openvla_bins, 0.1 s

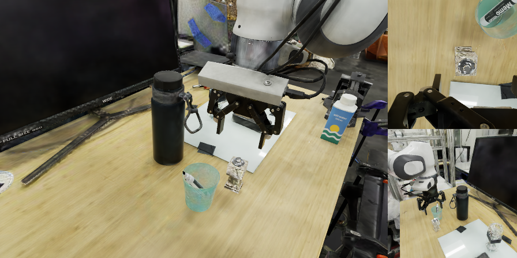R 97 22 542, -6 83 55, -87 -32 38, 88. Camera 454, 5 -83 -55

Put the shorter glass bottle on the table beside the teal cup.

128 128 128 128 128 128 255
